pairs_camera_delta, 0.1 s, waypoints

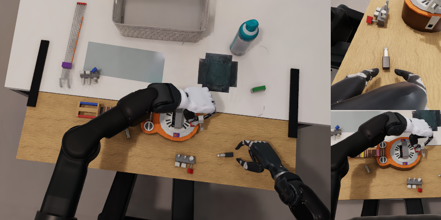R 248 153 997, -71 16 68, -4 -98 19, 29, tips -16 94 168, -16 146 178, -33 104 137, -39 104 115, -53 104 115. L 113 28 921, 6 73 69, 98 -17 10, 16, tips 42 111 146, 41 157 144, 50 116 106, 63 116 91, 86 113 82. Camera 1038, 0 -20 -98

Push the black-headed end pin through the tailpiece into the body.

R: position x=-2 y=+2 z=+6 rotation rx=-0.9 ry=+0.0 rz=-0.2 grip=-1 thumb thumb_x=+0 thumb_y=+1 thumb_z=+0 index index_x=+0 index_y=+0 index_z=+0 | L: position x=+17 y=+2 z=+15 rotation rx=+9.0 ry=-0.6 rz=+2.9 grip=-16 thumb thumb_x=+0 thumb_y=+0 thumb_z=+0 little little_x=+0 little_y=+0 little_z=+0
